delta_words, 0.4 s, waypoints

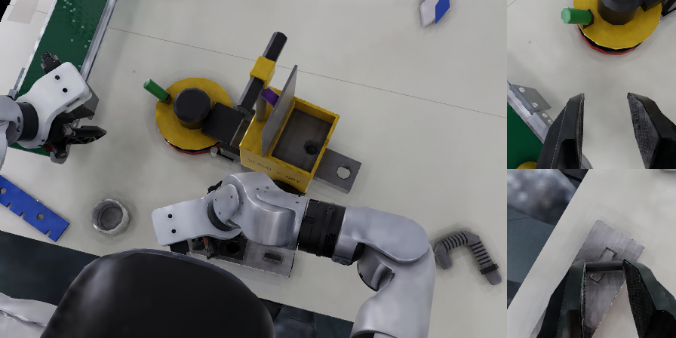R -89 706 102, -48 87 -14, -28 0 96, 26. L -226 633 255, 48 82 32, 56 -1 -83, 32. Camera 761, 0 96 28, 100 0 0

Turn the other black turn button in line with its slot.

R right 0 tipaway 3 ccw 29 tipright 6 close 10 L right 0 tipaway 0 close 1
